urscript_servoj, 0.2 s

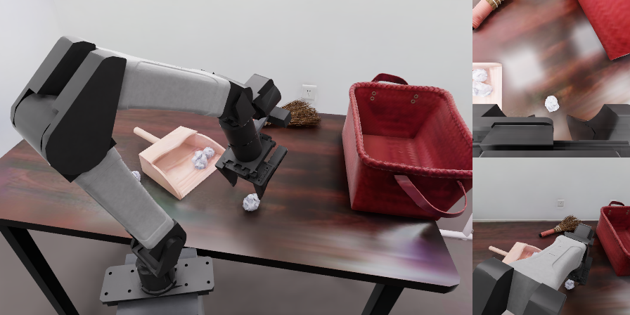R joints -50 72 45 -40 -1 -6, 154 -184 71, 27 -29 -92, -70 -72 2, 68. Camera -345 -101 550, 78 -10 -62, -12 -99 0
servoj([-0.8716, 1.2529, 0.7934, -0.7029, -0.0201, -0.1017])
rq_move(22)

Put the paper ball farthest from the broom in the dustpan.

servoj([-0.8926, 1.2623, 0.7714, -0.6805, -0.0590, -0.1465])
rq_move(19)
